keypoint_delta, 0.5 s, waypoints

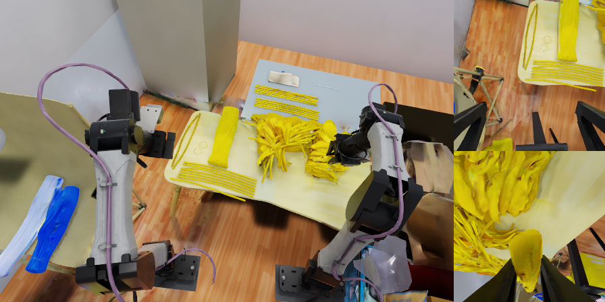R 365 752 419, -26 96 13, 6 15 -99, 23. L -189 603 378, 7 87 48, 99 0 -14, 90. Camera 919, 2 86 51, 100 -2 0

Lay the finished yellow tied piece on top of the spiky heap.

R432484596495494508465484547
